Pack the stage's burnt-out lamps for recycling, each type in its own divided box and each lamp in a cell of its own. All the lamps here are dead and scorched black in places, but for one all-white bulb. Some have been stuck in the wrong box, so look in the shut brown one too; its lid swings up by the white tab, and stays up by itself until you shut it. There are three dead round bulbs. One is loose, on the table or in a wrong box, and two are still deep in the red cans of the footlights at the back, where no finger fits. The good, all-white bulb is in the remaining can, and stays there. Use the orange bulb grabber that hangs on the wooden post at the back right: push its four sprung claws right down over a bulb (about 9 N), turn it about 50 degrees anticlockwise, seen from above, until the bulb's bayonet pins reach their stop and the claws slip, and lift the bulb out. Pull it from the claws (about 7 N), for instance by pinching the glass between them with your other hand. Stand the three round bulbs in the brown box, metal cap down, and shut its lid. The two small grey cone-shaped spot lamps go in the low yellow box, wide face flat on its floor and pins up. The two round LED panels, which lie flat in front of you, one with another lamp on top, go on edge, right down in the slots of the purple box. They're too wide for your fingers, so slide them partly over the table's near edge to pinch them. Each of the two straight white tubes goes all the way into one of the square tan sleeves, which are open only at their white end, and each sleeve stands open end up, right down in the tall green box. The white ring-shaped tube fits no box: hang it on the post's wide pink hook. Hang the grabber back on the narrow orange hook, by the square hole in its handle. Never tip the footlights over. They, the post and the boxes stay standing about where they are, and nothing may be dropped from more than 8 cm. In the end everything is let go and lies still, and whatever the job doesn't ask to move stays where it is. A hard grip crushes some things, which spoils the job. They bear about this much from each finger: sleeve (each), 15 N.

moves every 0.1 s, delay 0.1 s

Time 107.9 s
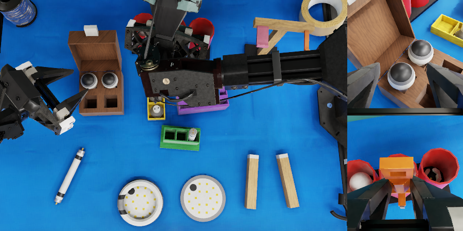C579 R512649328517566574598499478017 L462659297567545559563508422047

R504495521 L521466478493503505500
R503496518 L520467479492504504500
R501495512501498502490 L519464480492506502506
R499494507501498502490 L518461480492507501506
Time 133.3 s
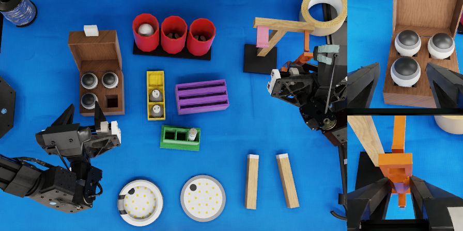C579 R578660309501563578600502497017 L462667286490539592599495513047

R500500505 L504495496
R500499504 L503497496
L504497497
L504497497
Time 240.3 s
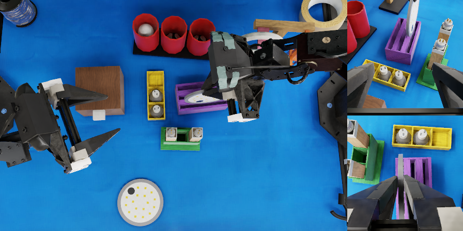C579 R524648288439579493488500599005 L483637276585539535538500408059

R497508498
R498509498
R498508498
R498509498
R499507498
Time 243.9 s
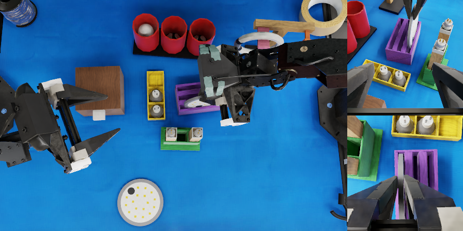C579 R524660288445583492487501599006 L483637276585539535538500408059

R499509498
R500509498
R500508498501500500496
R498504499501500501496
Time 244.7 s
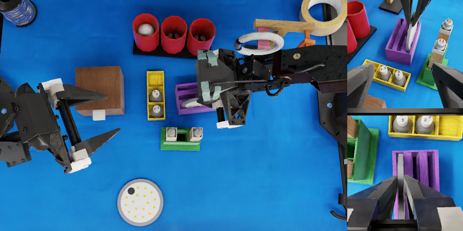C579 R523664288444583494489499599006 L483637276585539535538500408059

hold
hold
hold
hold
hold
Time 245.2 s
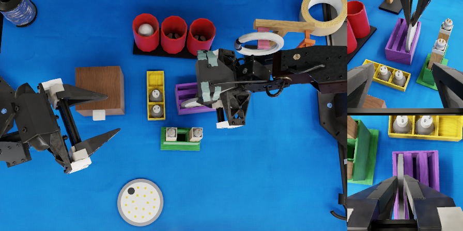C579 R523663288444582495489499599006 L483637276585539535538500408059

hold
R500500500500500500514
R500500500499500500513
R500500500499500500510
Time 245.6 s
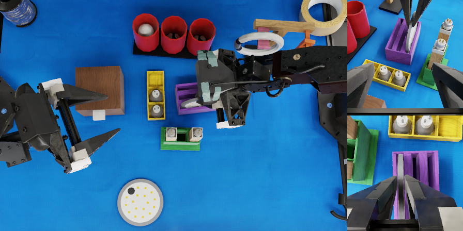C579 R523663288443582495489499599016 L483637276585539535538500408059

hold
hold
hold
R500487501501500502500 L504505501508502507500
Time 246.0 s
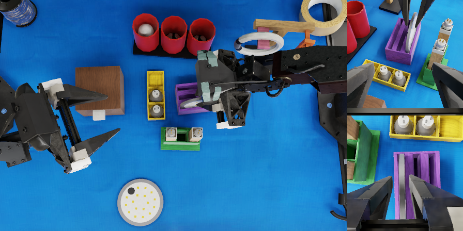C579 R523663288443582494488499599017 L483637276585539535538500408059

R500474502501500504500 L507509502516503514500
R517465490500500499500 L510516503523505524500
R533461478499501492500 L511519503527506529500
R548473464501504487513 L511522501526509533500
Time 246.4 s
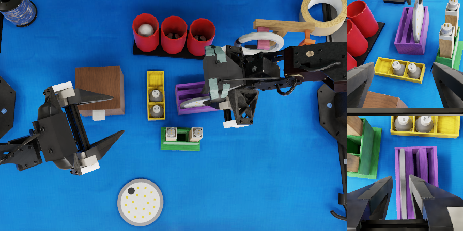C579 R532654284449586495492501600019 L486643276574552542521541411059

R556486455505507485513 L511522499524511534500
R560487464512516492521 L510524496520514535496
R564484477519522499514 L509525494518517535500
R549471494519526513518 L508526490514520535495
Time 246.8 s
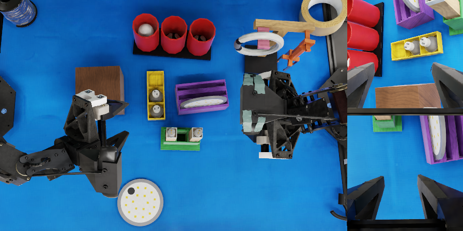C579 R551650273458590512512492599041 L489651274558567546484564425056

R534461504517525525511 L508526487512521535500
R518457509511522531513 L508526484508524534500
R510457509506518532507 L508525482505526533500
R505465506503512527507 L509524479501529531495
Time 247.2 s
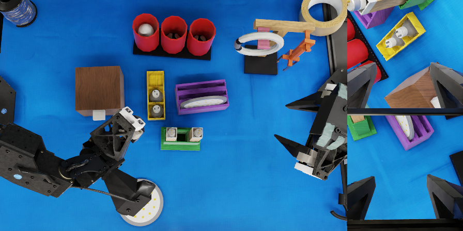C579 R561637273440571536544492589057 L492661269538583541434555449054

R502471504501508523500 L509524477499530530495
R500483503502504513500 L510523474496532527500
R499492502503502506500 L510522472494534525500
R499498502503501502500 L511520471490535522500
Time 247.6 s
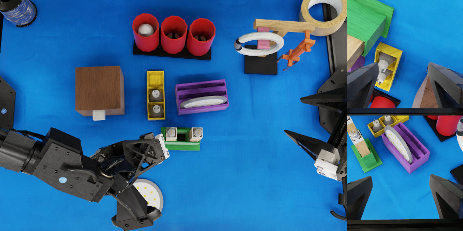C579 R562630274430559540551501586060 L495671261519594528404524486050

L512519470488536521500
L513519469486537517495
R498499500 L513521468484537515495
L511522476487525509500
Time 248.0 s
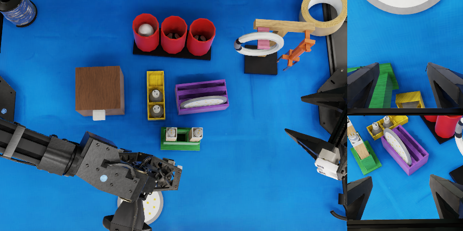C579 R562629274430558541551501586060 L498681249502600507407499538046

L507521484490513504500
L503517492494504501500
L501513496497500501500
L502506498498499500500
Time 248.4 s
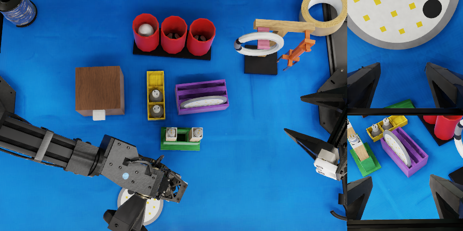C579 R561629274430558541551500586060 L499688247499600503411498545046

L503501498498499498500
L503498498497499498500
L502498498
L500498499
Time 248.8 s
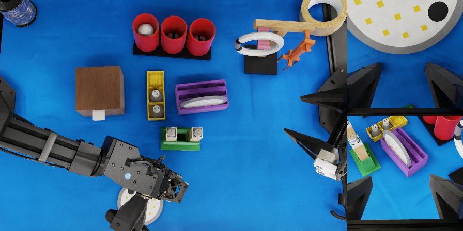C579 R561629274430558542551500586060 L500689247500600502411499545045

L500498499
L500498499
L500497499
L500497499
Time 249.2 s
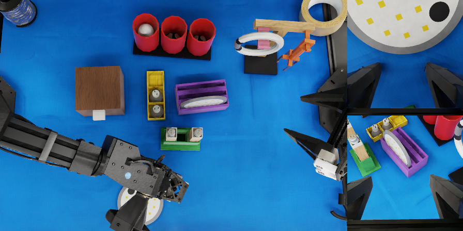C579 R561629274430558542551500586060 L500689246500600501411500545045

L499498500
L499498501
L500498500
L500497500
hold
L500498500
hold
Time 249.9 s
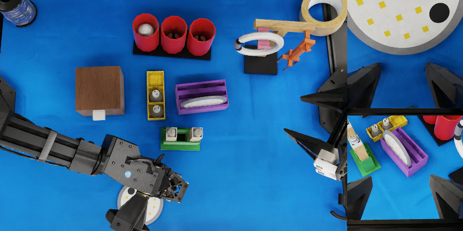C579 R561629274430558542551500586060 L500689246500600500410500544045

hold
L498498496500501500500
L498497492500502500500
L495498485500504500500
L493497479500505499500
L490497471500508499500
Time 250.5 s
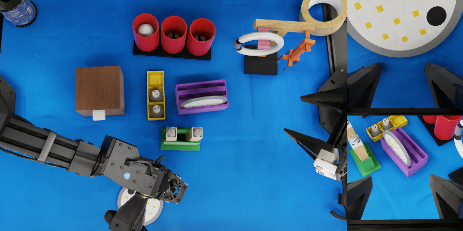C579 R561629274430558542551500586060 L498689243500600500412499547045

L487498466500509499500
L485499464500510499500
L484499464500510499500
L483498465500509499500
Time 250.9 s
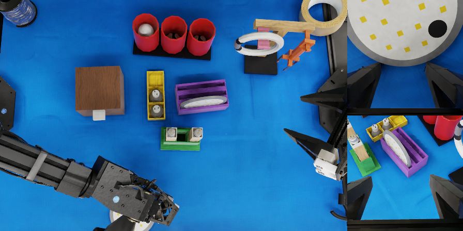C579 R561629274430558542551500586060 L493689232500600500418500557045

L482498467500509500500
L483499470500508500500
L485498473500508499500
L487498476499506499500
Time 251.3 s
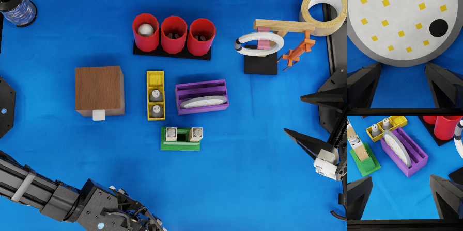C579 R561629274430558542551500586060 L488689224500600501423499563045

L488498479499505499500
L492499486500503500500
L496499491
L501487493499501498500
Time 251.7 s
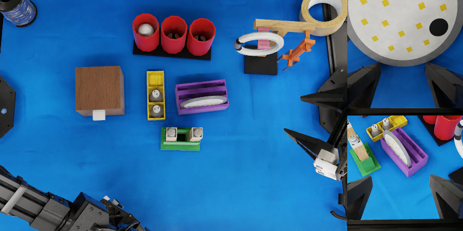C579 R561629274430558542551500586060 L485688220500600501426499567045

L505474492497500496500
L501454477507493496500
L495441464517486497500
L491444449526481491500
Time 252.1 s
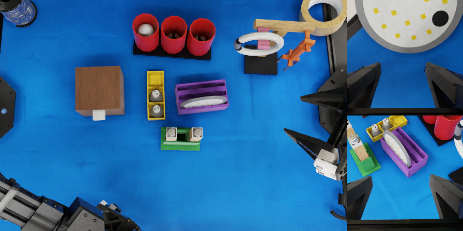C579 R561629274430558542551500586060 L486673214503599513417495556045

L490457444531478486500
L497471449531476476500
L500477458529477470500
L504486466523480463495
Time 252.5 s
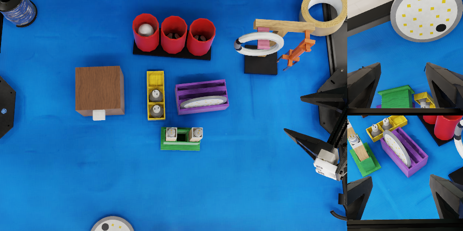C579 R561629274430558542551500586060 L485662197519585550405504530044

L505492472518482459495
L506501478512486454500
L503507482508488452500
L501513484502494451500
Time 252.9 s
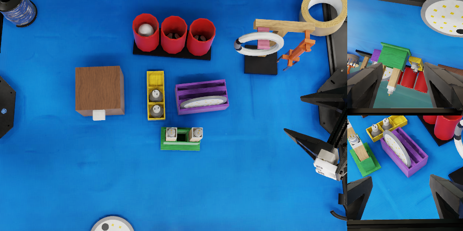C579 R561629274430558542551500586060 L487662191543561566412544516041

L498521486500498451500
L494529490496503451500
L491532492493507451500
L488537496490510456500
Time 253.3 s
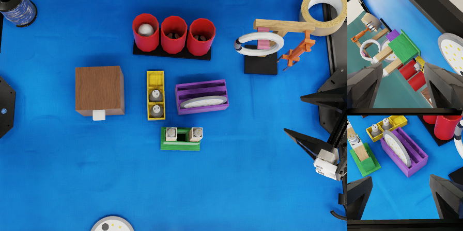C579 R561629274430558542551500586060 L485674189572527565458590510041

L485538498489512459500
L485540501490513466495
L485537502492512472495
L490523500495509483500
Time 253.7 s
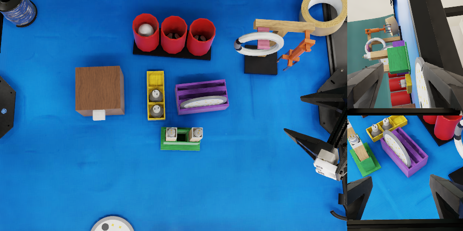C579 R561629274430558542551500586060 L480685190584505555493600500037

L494511498499505492500
L497503497500503496500
L498502497500502497500
L498502497500502497500
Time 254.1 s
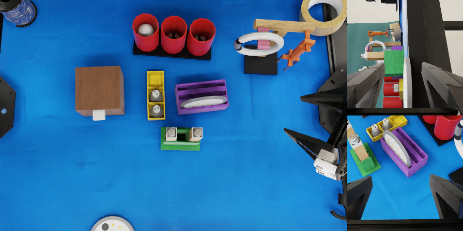C579 R561629274430558542551500586060 L479687190585501552499600499037

L498502498
L497502498
L498501498
hold
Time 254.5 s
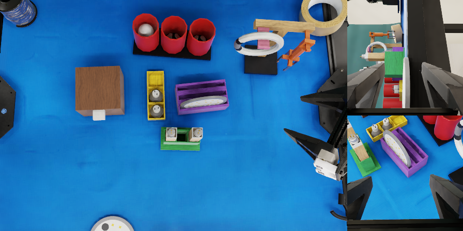C579 R561629274430558542551500586060 L479687189586500551501600500037

hold
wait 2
L500499507501500501500
L500499515503499501500
L500497519
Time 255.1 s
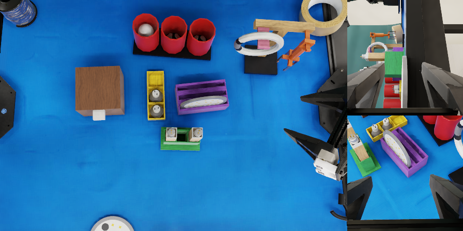C579 R561629274430558542551500586060 L478690192586499550500600503037

L501492517
L503490514
L504491511
L504492510
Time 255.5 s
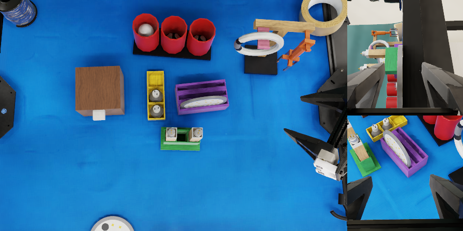C579 R561629274430558542551500586060 L477690196587498550500600504037

L504492510
L503492510
L504492510
L504492507
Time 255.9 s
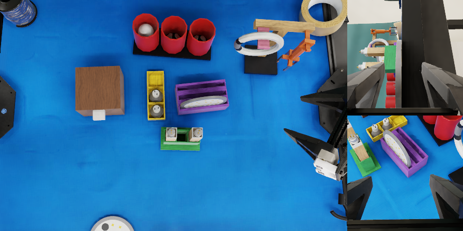C579 R561629274430558542551500586060 L477690199587498550500600504037

L503493503496499500500
L503493501495500500500
L503493501496500500500
L503492500
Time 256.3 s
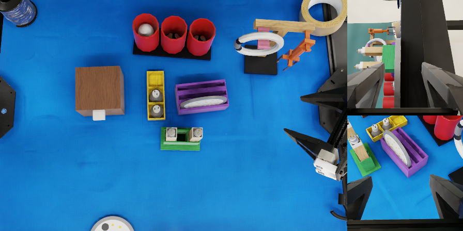C579 R561629274430558542551500586060 L478690200587499550500600501037

L503492501498499500463
L503492501498499500463
L503492501498499500477
L502497502499499500495
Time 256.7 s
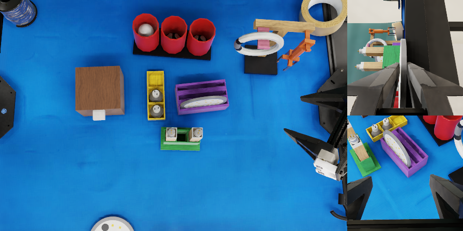C579 R561629274430558542551500586060 L478688199587499550501600500005

L502499503
L502499502
hold
hold
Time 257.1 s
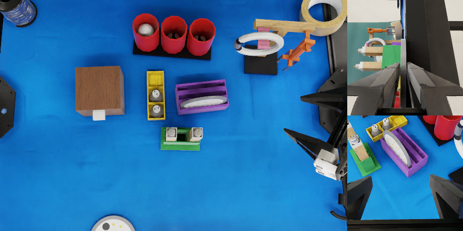C579 R561629274430558542551500586060 L478688200586500550500600500005

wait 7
L499487499499500500496
L499474499
L500449500
L499431501
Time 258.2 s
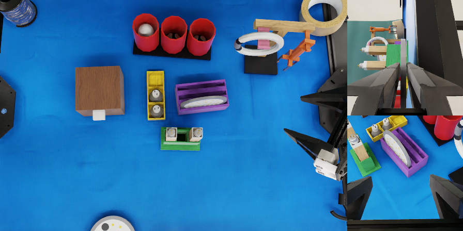C579 R561629274430558542551500586060 L478680200586500551500600499005

L505422507499498502496
L512422514498495505496
L525432530495489510496
L536440542491483514496
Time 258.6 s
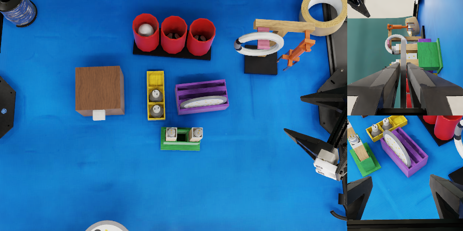C579 R561629274430558542551500586060 L481653204583506555495600496005

L542452553486480517496
L544456555482479518496
L543460557478479518496
L542463557475480517496
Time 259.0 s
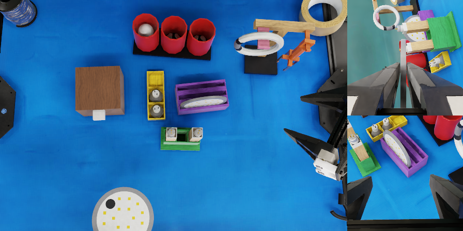C579 R561629274430558542551500586060 L497637227558539572474592471005

L542465559470481514496
L543467561466481512496
L543470561463482507496
L544472562461483503496
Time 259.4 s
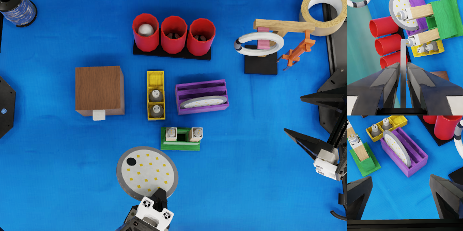C579 R561629274430558542551500586060 L511627250532573561475568431005

L544475561460486496496
L545476562460487491496
L542479565464489484496
L540481567467491479496
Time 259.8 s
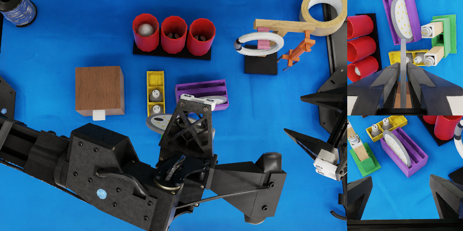C579 R561629274430558542551500586060 L523622271530590533493536407005

L535494568471492474496
L530506569475492473496
L522534553482494478496
L516555538488496483496
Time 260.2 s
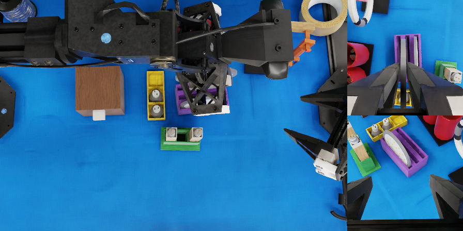C579 R561629274430558542551500586060 L532627299554584511513504401005

L511564514494500490496
L508562501498502494496
L504549496500502498496
L501543496500502502496
